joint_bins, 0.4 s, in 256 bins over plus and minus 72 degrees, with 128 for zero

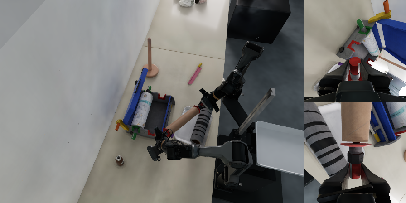R joints 65 79 -46 -29 51 26, 187 -90 141, 42 3 -91, 75 -57 33, 23. L joints 3 94 -70 -41 56 -21, 388 212 201, 37 -51 -78, 59 -52 62, 23. Camera 316 639 1234, 13 -52 -84, -97 -25 0

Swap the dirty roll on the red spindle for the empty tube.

128 128 128 128 128 128 0 128 128 128 128 128 128 0
